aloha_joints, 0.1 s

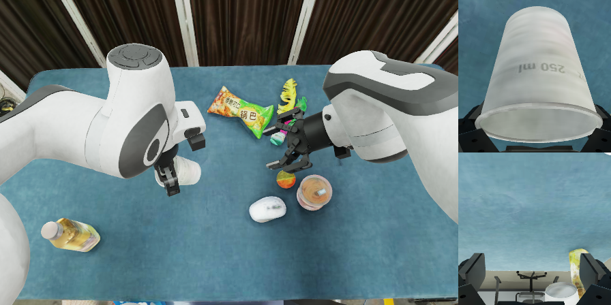R joints 15 -1 -13 -145 61 121 -1, 420 -84 195, -5 75 -66, -100 -7 0, 75. L joints -14 -18 -2 -149 -1 119 3, 342 148 218, -21 6 -98, -88 -44 16, 69. Camera 148 -6 864, 36 2 -93, 2 -100 -2
[-0.244, -0.310, -0.042, -2.600, -0.015, 2.071, 0.059, 0.81, 0.262, -0.024, -0.231, -2.526, 1.060, 2.109, -0.011, 0.89]

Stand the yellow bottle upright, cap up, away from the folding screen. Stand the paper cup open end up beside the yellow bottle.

[-0.166, -0.247, -0.084, -2.643, 0.117, 1.985, -0.221, 0.81, 0.294, -0.090, -0.172, -2.607, 0.878, 2.345, 0.163, 0.89]
